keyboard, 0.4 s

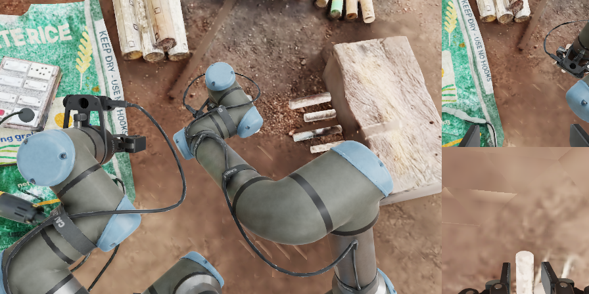R -14 1190 526, 1 100 1, -75 0 66, 34. L -239 788 315, 6 88 46, 100 -3 -6, 87. Camera 1212, -2 94 35, 100 2 0

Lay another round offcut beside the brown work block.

R> f5 x34
